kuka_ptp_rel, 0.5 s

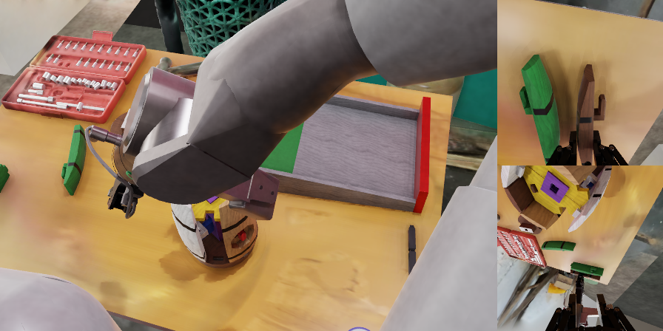R joints 126 22 -133 -126 -86 -20 13, 332 53 252, 32 55 -77, -94 10 -33, 26. L joints -66 65 95 -69 79 -51 -9, 438 460 30, 17 -1 -98, -6 100 -2, 19. Camera 12 -202 725, 60 17 -78, 19 -98 -8

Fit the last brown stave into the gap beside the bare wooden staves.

R: PTP_REL {A1 -3.76, A2 -3.88, A3 3.80, A4 0.53, A5 3.12, A6 -1.78, A7 5.36}
R: GRIP(26.2)
L: PTP_REL {A1 -3.06, A2 2.82, A3 -1.27, A4 -4.05, A5 -2.18, A6 -3.81, A7 -3.10}
L: GRIP(0.0)
